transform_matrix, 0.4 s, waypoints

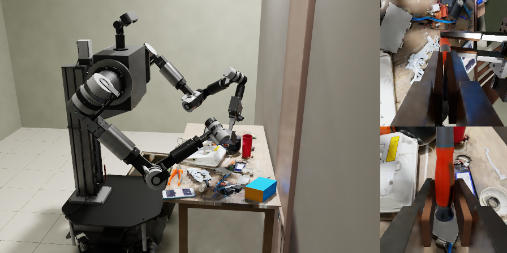R 517 3 174, 23 73 -64, 95 -30 0, 13. L 535 55 228, -20 -61 -77, -13 -76 64, 2. Camera 529 -1771 913, -10 93 -34, 99 11 0
right matrix: 0.192 0.953 0.234 0.517 0.611 -0.302 0.732 0.003 0.768 0.002 -0.640 0.174; gripper: 0.013
left matrix: 0.972 -0.129 -0.197 0.535 -0.225 -0.758 -0.612 0.055 -0.070 0.639 -0.766 0.228; gripper: 0.002

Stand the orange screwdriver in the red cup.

right matrix: 0.192 0.953 0.234 0.517 0.612 -0.303 0.731 0.003 0.767 0.003 -0.642 0.174; gripper: 0.036
left matrix: 0.972 -0.130 -0.197 0.535 -0.225 -0.759 -0.611 0.056 -0.070 0.638 -0.767 0.228; gripper: 0.000
